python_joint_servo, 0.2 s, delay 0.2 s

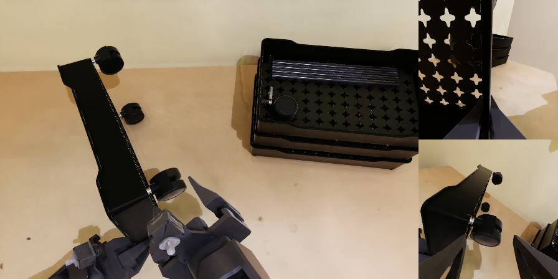R joints -22 5 54 -114 5 -12 60, 402 84 253, 81 47 -35, 58 -76 30, 58. L joints 3 -34 -25 86 33 -38 13, 378 135 108, 56 -83 2, -82 -55 15, 4. Camera 279 36 692, 43 1 -90, 0 -100 -1
right.servo_j([-0.391, 0.094, 0.941, -1.983, 0.082, -0.217, 1.039])
right.gripper.move(0.058)
left.servo_j([0.049, -0.601, -0.438, 1.501, 0.576, -0.667, 0.230])
left.gripper.move(0.004)

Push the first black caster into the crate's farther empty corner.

right.servo_j([-0.441, 0.214, 0.773, -2.089, -0.126, -0.227, 1.333])
right.gripper.move(0.072)
left.gripper.move(0.000)
